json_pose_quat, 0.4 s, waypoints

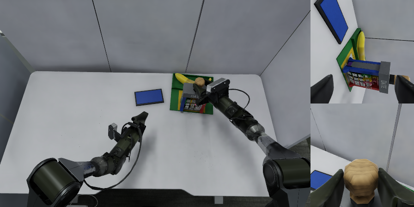R 498 -150 210, 80 53 -28, 55 -83 -1, 38. L 359 68 144, 84 -44 -31, 27 -15 95, 75. Camera 17 27 952, 46 0 -89, 3 -100 2
{"right": {"position": [0.498, -0.150, 0.210], "rotation": [0.176, -0.766, -0.227, -0.574], "gripper": 0.038}, "left": {"position": [0.359, 0.068, 0.144], "rotation": [0.502, 0.693, 0.418, 0.306], "gripper": 0.075}}

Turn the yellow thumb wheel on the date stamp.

{"right": {"position": [0.492, -0.155, 0.175], "rotation": [0.167, -0.794, -0.228, -0.538], "gripper": 0.000}, "left": {"rotation": [0.501, 0.692, 0.418, 0.307]}}
